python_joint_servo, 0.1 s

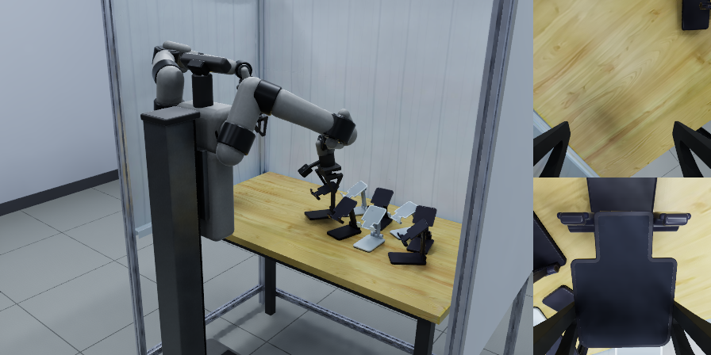R joints -56 46 -65 -99 -37 -9 -73, 473 -139 125, 14 -10 -98, 55 84 -1, 67. L joints -94 52 -81 -97 97 63 -5, 417 154 297, 16 -23 -96, -59 -81 9, 83. Camera -1053 -1133 821, 71 61 -34, 65 -76 0
right.servo_j([-0.985, 0.797, -1.134, -1.727, -0.650, -0.163, -1.274])
right.gripper.move(0.067)
left.servo_j([-1.645, 0.910, -1.422, -1.698, 1.702, 1.096, -0.094])
left.gripper.move(0.083)

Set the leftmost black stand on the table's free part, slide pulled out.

right.servo_j([-1.010, 0.801, -1.127, -1.745, -0.635, -0.175, -1.289])
right.gripper.move(0.052)
left.servo_j([-1.588, 0.900, -1.395, -1.647, 1.678, 1.076, -0.173])
left.gripper.move(0.076)
